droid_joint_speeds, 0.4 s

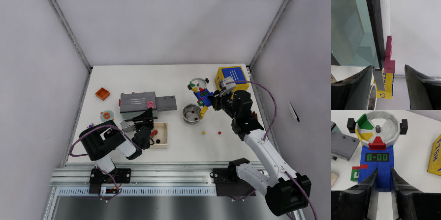R joints 14 54 41 -2 -11 -2, 320 -191 255, 87 42 -25, 44 -90 -1, 16. L joints -54 98 15 73 -59 -98, 303 114 131, 99 10 -9, 9 -1 100, 51. Camera -177 15 966, 51 2 -86, 0 -100 -2

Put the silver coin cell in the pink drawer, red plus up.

[0.00, 0.00, 0.00, 0.00, 0.00, 0.00, 1.00, -0.22, -0.96, 0.04, -1.48, -0.15, -0.21, 0.39]
